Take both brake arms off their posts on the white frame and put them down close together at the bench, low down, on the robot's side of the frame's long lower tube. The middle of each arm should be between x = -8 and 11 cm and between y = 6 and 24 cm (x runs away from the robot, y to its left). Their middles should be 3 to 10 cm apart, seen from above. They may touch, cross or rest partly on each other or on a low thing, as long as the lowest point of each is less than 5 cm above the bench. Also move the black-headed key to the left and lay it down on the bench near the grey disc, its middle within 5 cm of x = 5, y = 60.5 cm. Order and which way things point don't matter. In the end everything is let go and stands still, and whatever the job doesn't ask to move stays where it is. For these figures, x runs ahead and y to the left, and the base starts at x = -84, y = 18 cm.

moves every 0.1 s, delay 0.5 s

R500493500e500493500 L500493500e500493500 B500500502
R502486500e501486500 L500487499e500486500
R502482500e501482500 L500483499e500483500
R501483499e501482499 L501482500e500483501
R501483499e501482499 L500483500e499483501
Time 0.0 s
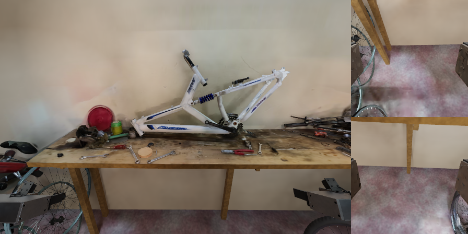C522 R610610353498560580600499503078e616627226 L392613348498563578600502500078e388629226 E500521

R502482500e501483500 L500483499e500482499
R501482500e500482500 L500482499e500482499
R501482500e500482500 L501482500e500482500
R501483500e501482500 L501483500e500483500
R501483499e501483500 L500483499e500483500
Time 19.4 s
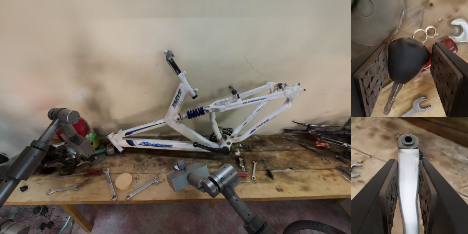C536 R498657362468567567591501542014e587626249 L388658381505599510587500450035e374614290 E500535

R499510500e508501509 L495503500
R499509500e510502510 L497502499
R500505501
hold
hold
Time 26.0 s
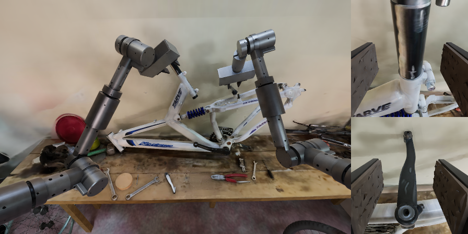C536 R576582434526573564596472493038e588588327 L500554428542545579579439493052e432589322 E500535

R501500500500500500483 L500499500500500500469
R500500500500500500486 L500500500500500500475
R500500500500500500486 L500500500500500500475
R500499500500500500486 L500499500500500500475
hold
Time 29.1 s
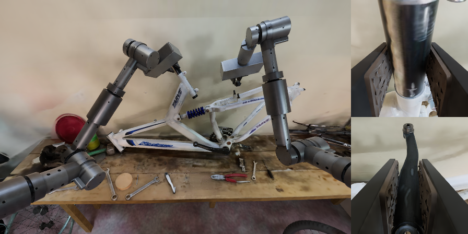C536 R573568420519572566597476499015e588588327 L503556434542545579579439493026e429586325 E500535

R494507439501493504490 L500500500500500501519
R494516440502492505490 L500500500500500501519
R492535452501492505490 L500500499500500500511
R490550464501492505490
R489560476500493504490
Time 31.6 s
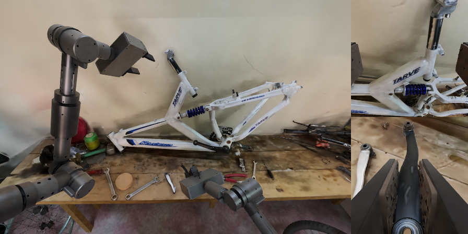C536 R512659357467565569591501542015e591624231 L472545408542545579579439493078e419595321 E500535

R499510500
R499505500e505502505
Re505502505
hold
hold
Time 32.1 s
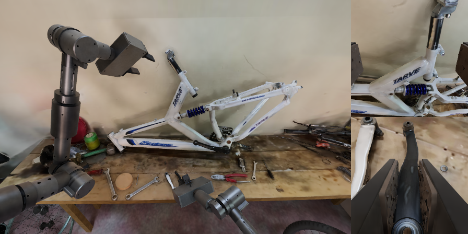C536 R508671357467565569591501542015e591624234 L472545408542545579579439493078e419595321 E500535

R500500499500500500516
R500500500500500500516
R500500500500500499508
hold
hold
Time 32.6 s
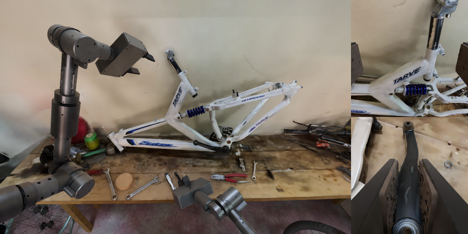C536 R507673357467565569590501543015e592625235 L472545408542545579579439493078e419595321 E500535

hold
R501493499
R501486498
R503476495
R504468493
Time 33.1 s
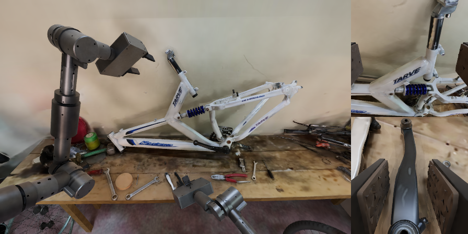C536 R508673357467565569591500543030e592625235 L472545408542545579579439493078e419595321 E500535

R510465490500500500505e511500497
R516465487500500500505e516500495
R526468483500500500517
R533471479500500500516
R537475478500500500518
R538477478500500500515
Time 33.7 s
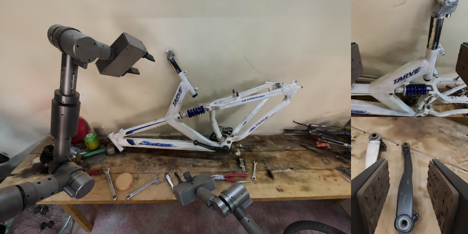C536 R509658354467564569590500543033e594624232 L472545408542545579579439493078e419595321 E500535

R533481480500500499513
R527483484500500499510
R519489489499500500506
R512494494
R505497498
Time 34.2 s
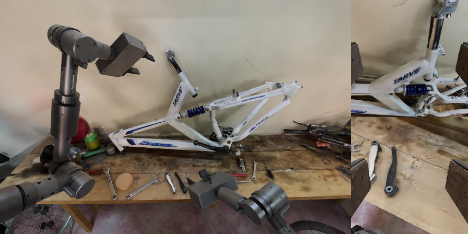C536 R526642343466564569590501543065e606622225 L472545408542545579579439493078e419595321 E500535

hold
hold
hold
hold
hold
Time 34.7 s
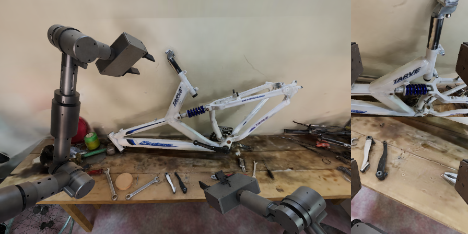C536 R535637338467565569590501543078e614620220 L472545408542545579579439493078e419595321 E500535

hold
hold
hold
hold
hold
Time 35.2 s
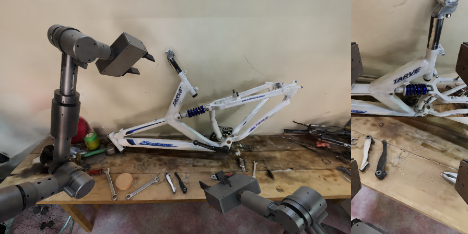C536 R535637338467565569590501543078e615619219 L472545408542545579579439493078e419595321 E500535

hold
hold
hold
hold
hold
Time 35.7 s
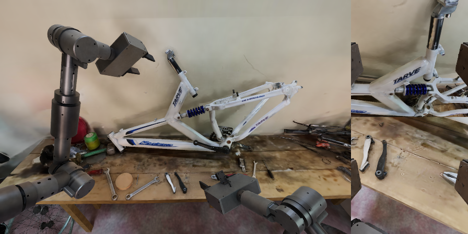C536 R535637338467565569590501543078e615619219 L472545408542545579579439493078e419595321 E500535

done
